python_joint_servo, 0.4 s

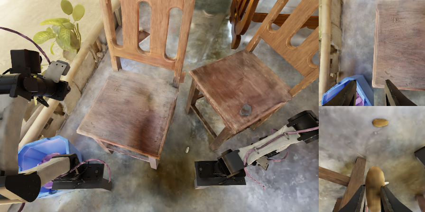R joints -69 143 44 8 -4 58, 99 -532 306, 6 5 -100, -80 60 -2, 15. L joints 3 65 76 -69 5 21, 267 311 780, 53 -5 -85, -30 -95 -13, 30. Camera -134 -44 1367, 47 -1 -88, -2 -100 0
right.servo_j([-1.208, 2.504, 0.763, 0.146, -0.076, 1.010])
right.gripper.move(0.015)
left.servo_j([0.055, 1.135, 1.318, -1.198, 0.082, 0.370])
left.gripper.move(0.030)

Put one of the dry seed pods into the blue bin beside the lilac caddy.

right.servo_j([-1.255, 2.208, 0.693, -0.073, -0.125, 1.043])
right.gripper.move(0.011)
